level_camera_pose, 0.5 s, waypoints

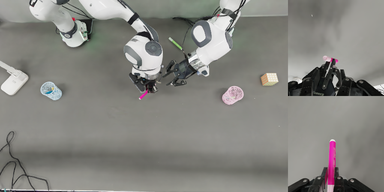R -8 925 378, -7 99 -9, -58 3 81, 14. L 91 838 394, -65 75 -14, 40 19 -90, 42. Camera 1057, -3 94 34, 100 4 0
R498731345493599491442503581014 L523710349435575486540519410042

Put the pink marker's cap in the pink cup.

R488727345503600505463496593000 L507708348426566487538525411042
